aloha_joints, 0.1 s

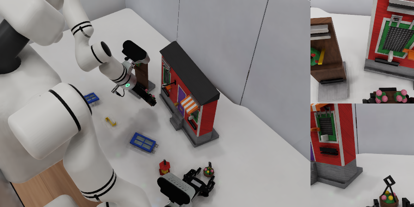R joints 12 113 -156 -18 -127 61 191, 376 -244 22, 91 28 -30, 29 -96 -1, 43. L joints -73 -99 -11 -85 -32 63 65, 403 84 74, 52 1 -86, 4 -100 2, 50. Camera -104 -627 989, 41 54 -73, 80 -60 0
[-1.266, -1.723, -0.185, -1.487, -0.566, 1.105, 1.137, 0.80, 0.201, 1.977, -2.723, -0.315, -2.215, 1.063, 3.331, 0.70]

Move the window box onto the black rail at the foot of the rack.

[-1.198, -1.669, -0.155, -1.515, -0.519, 1.092, 1.098, 0.75, 0.201, 1.977, -2.723, -0.315, -2.215, 1.063, 3.331, 0.71]
